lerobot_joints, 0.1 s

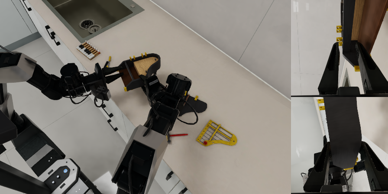R joints 14 117 -89 9 54 62, 425 -94 139, 27 90 -33, -17 -30 -94, 40. L joints -46 116 -54 -64 23 83, 408 7 139, 91 -42 -1, -8 -15 -98, 27. Camera 96 -385 750, 40 33 -85, 63 -77 -1
{"right_j1.pos": 14.2, "right_j2.pos": 116.7, "right_j3.pos": -88.9, "right_j4.pos": 9.1, "right_j5.pos": 54.4, "right_j6.pos": 62.3, "right_grip.pos": 38, "left_j1.pos": -45.6, "left_j2.pos": 116.3, "left_j3.pos": -54.2, "left_j4.pos": -64.2, "left_j5.pos": 22.9, "left_j6.pos": 82.6, "left_grip.pos": 25}

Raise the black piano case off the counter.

{"right_j1.pos": 14.2, "right_j2.pos": 116.7, "right_j3.pos": -88.9, "right_j4.pos": 9.1, "right_j5.pos": 54.4, "right_j6.pos": 62.3, "right_grip.pos": 0, "left_j1.pos": -44.6, "left_j2.pos": 118.3, "left_j3.pos": -57.8, "left_j4.pos": -62.5, "left_j5.pos": 22.1, "left_j6.pos": 81.9, "left_grip.pos": 25}
